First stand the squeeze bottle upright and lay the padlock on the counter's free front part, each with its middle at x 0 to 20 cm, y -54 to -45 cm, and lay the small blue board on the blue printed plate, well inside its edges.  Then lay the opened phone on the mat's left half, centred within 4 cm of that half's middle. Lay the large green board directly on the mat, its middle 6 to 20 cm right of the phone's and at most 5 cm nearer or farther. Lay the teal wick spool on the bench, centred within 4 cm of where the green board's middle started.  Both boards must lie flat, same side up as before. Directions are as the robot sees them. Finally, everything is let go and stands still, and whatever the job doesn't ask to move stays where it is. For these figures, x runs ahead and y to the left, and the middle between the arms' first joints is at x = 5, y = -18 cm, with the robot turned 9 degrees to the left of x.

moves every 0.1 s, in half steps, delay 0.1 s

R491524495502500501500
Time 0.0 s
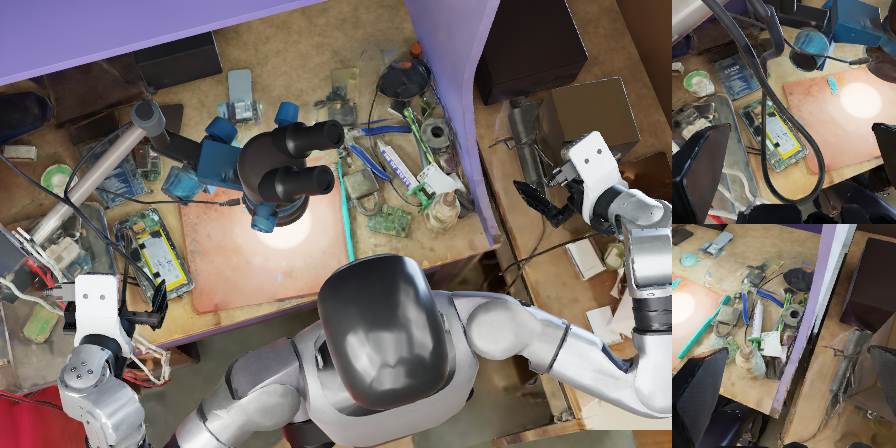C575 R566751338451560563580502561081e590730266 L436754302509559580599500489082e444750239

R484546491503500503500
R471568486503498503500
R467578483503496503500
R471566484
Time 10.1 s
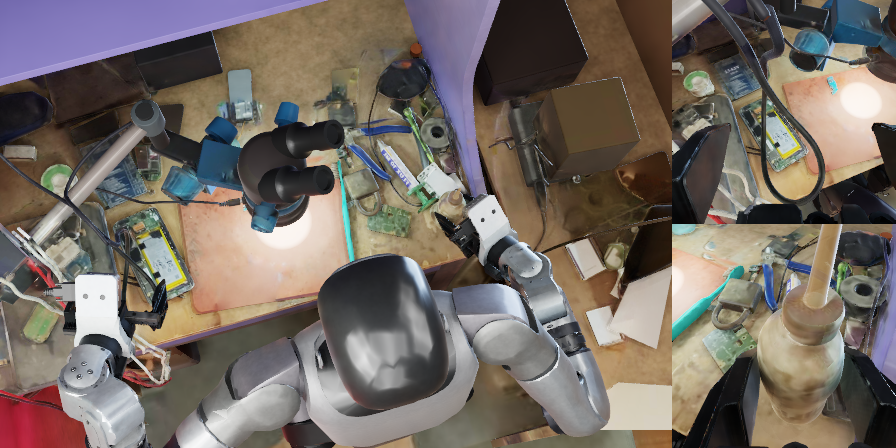C575 R542797337446547569579500561040e578766261 L436754302509559580599500489082e444750239

R537498442500496500490
R544496440504496499490
R537496450
R541498451505498497490
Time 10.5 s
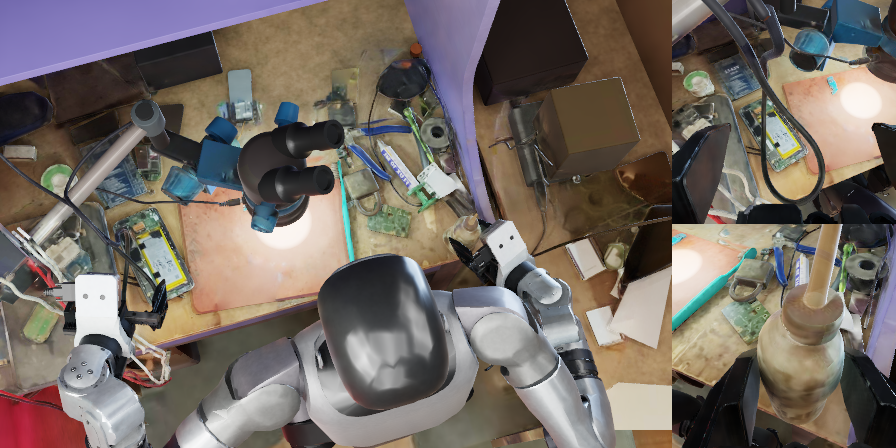C575 R548797327444547568578502563040e576759253 L436754302509559580599500489082e444750239

R548500447
R546502453
R554504457
R564504457501504498490
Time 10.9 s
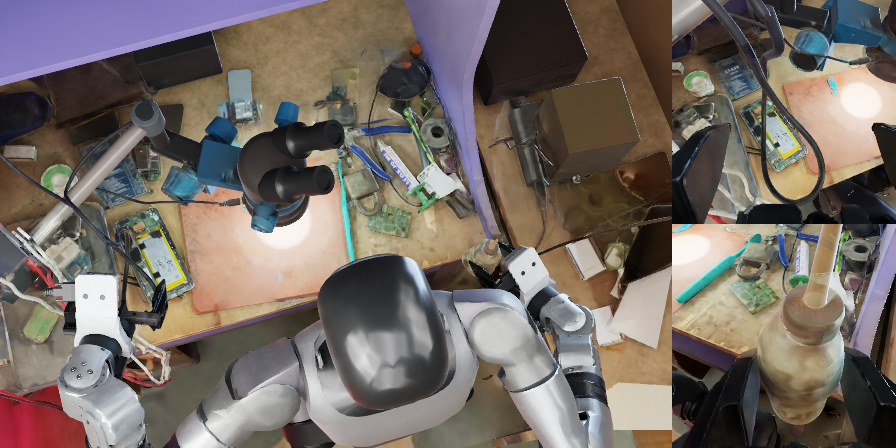C575 R555797319443547568577500564040e573754247 L436754302509559580599500489082e444750239

R563506461498508499490
R569506469498512499490
R578510474498514499490
R574510479499514498490
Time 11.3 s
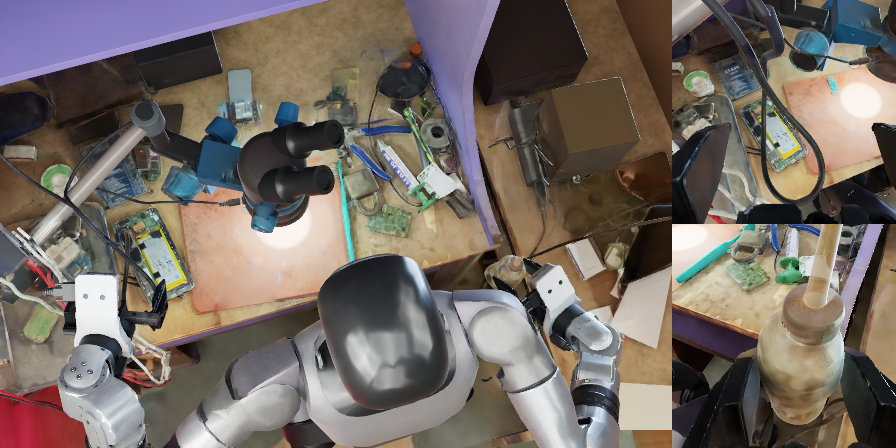C575 R564797313444546569578501563040e573753247 L436754302509559580599500489082e444750239

R574510489499514498490
R571510497499514498490
R569510498498514499490
R558510500496514499490
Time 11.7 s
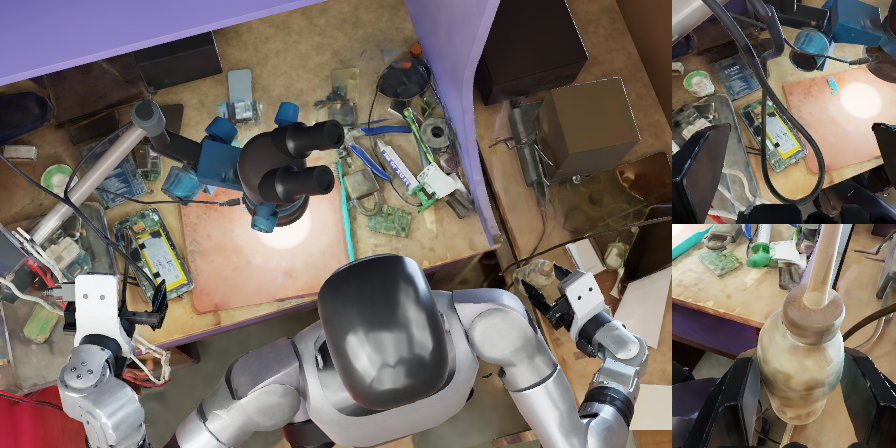C575 R575799312448546572581500558040e575755249 L436754302509559580599500489082e444750239

R549508501496512499490
R541508501497512497490
R534506499497510497490
R528506497498508499490
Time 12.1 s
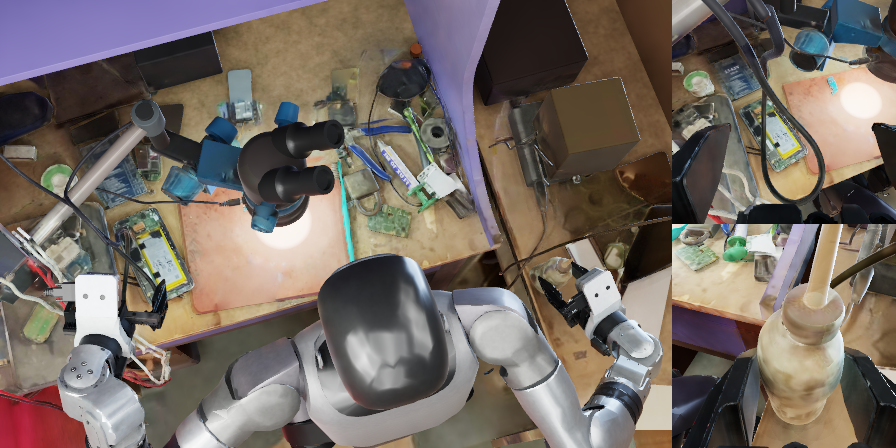C575 R581801314452546575584501554040e576757251 L436754302509559580599500489082e444750239

R527508499498508499490
R525510499498508499490
R522512496497506497490
R518514495497504497490
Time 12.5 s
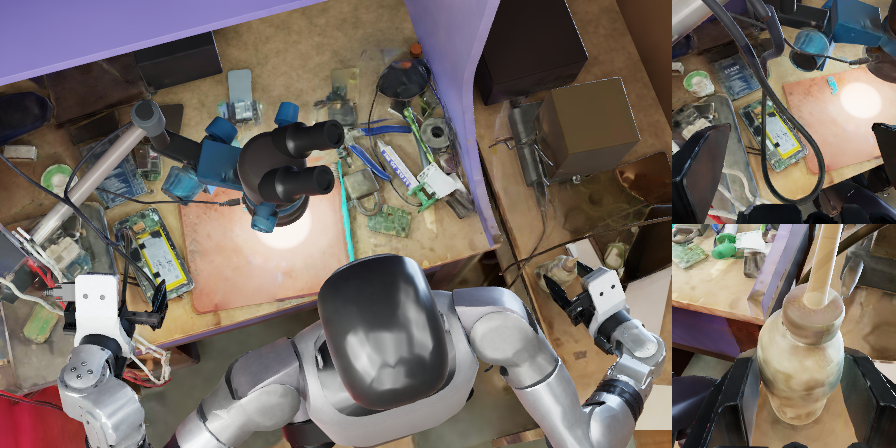C575 R583802315453545576585501552040e577759253 L436754302509559580599500489082e444750239

R514512494
R511510491
R509506490
R510504493
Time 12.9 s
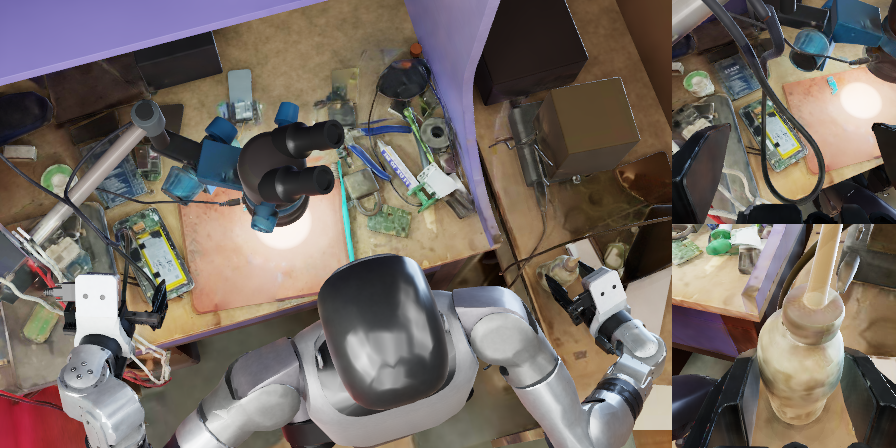C575 R584803315453545576585501552040e577760254 L436754302509559580599500489082e444750239

R510504493497504497529
R510504493497504497529
R508504492496502499524
R508504492496502499505
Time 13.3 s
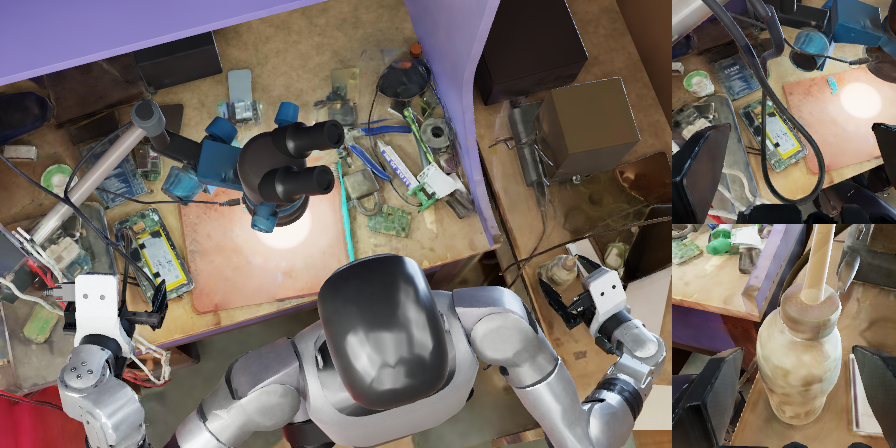C575 R584803315453545576585501552065e577760254 L436754302509559580599500489082e444750239

R508504492
R511504491
R511504491
R510504493
R510504493
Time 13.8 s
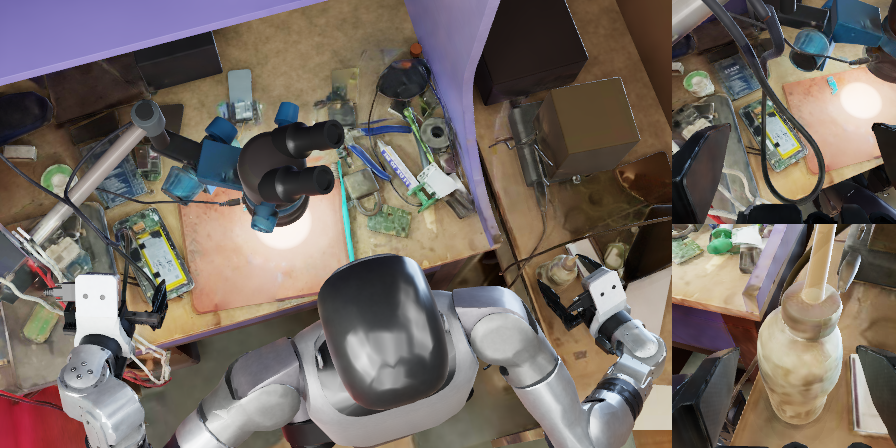C575 R584803315453545576585501552068e577760254 L436754302509559580599500489082e444750239

R510504493
R510504493
R510504493
R510504493
R508502494
R508502494
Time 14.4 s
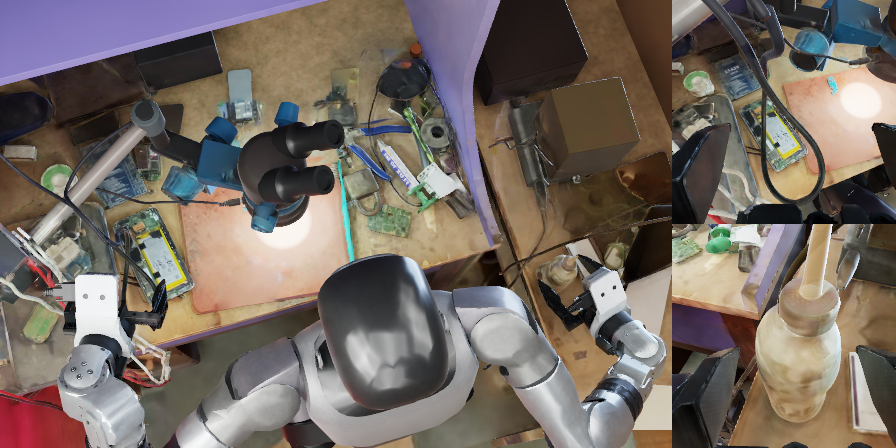C575 R584804315453546576585501552068e577760254 L436754302509559580599500489082e444750239

R508502494
R508502494
R508502494
R508502494
R505502495
R504500495
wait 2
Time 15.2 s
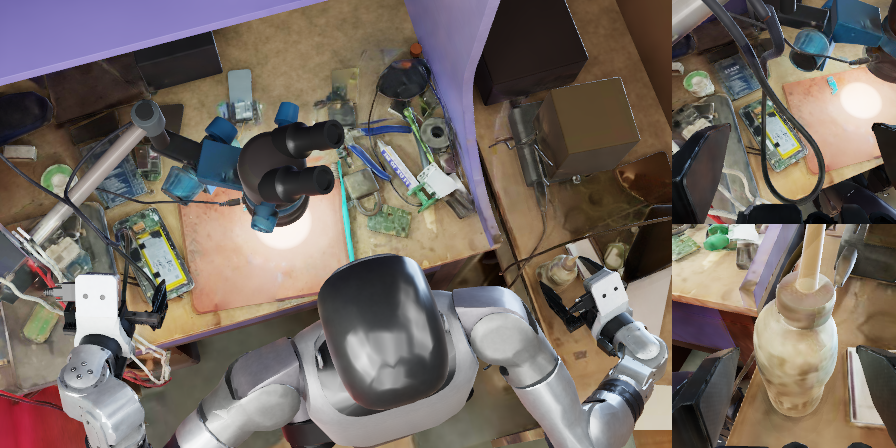C575 R585804314454546576586501551068e577760254 L436754302509559580599500489082e444750239

hold
hold
R512490480502500501500
R523480463
R535472448506504502500
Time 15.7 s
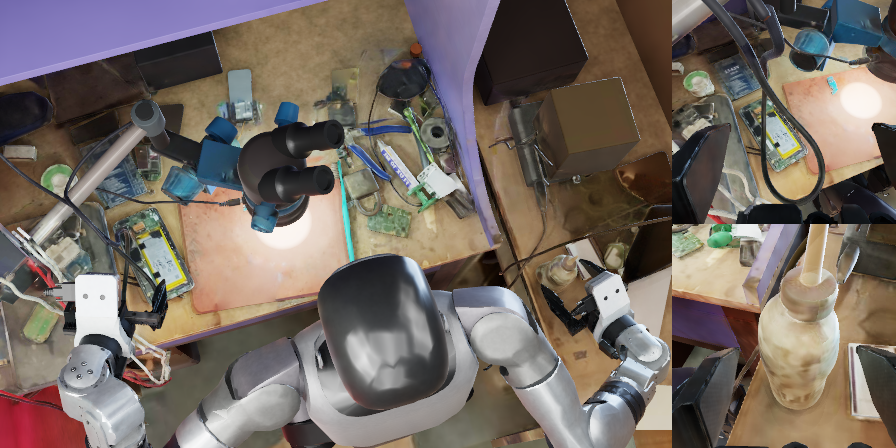C575 R586803312453547575585501552068e577759253 L436754302509559580599500489082e444750239

R539468442507504504500
R517472438503504505500
R497476435498504508500
R460488451493502510500
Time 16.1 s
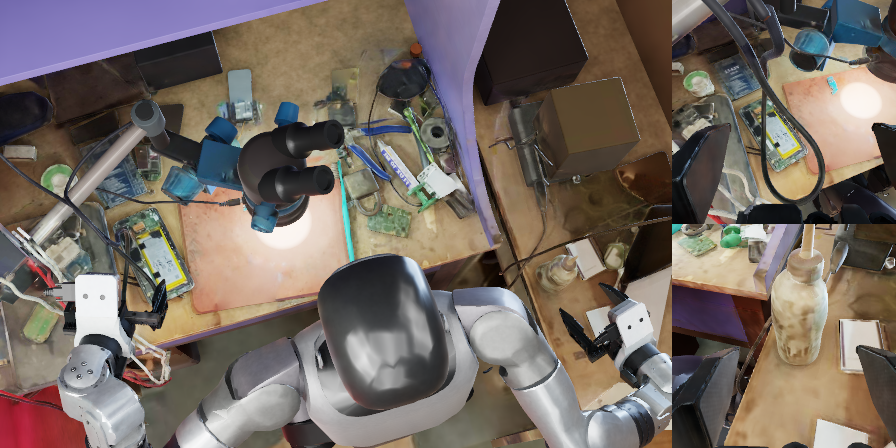C575 R590799301453545576586503551068e576757251 L436754302509559580599500489082e444750239

R435498472489500511500
R430508483487498511500e479460471
R425512494486498513500e483464479
R418512502488500513500
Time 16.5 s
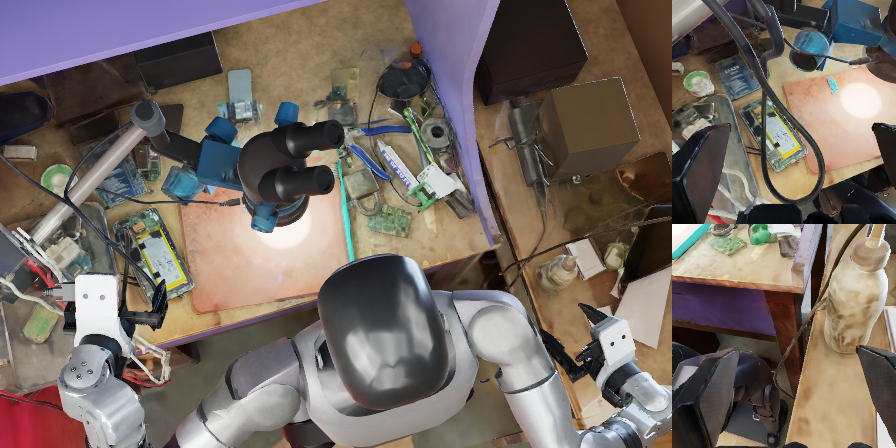C575 R581798295451548573586511550068e571751245 L436754302509559580599500489082e444750239

R424510506489500511500
R429508524491500510500
R435506540493502509500
R441506542495504509500
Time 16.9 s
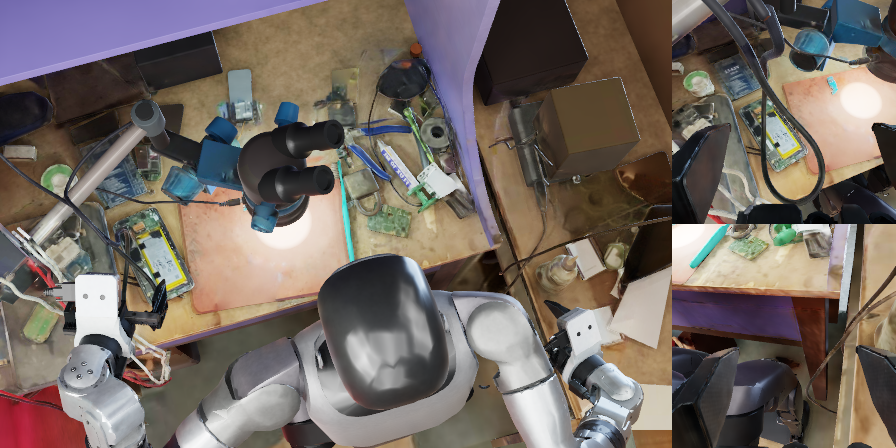C575 R569799298449549570585519549068e569747242 L436754302509559580599500489082e444750239

R447504550496506507500
R452502559498506506500
R455500558501504504500
R456500560501504504500
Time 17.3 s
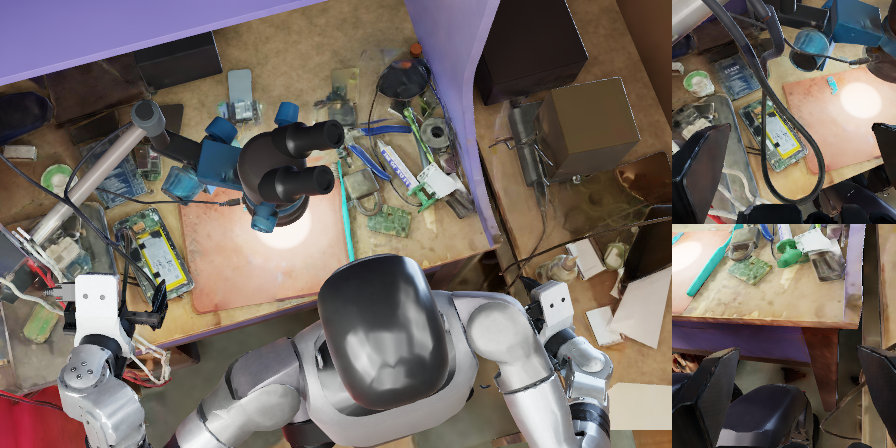C575 R561799308450548572586522546068e569748243 L436754302509559580599500489082e444750239

R453500564501506504500
R455500558501504504500
R453500556499504504500
R452502559497504503500
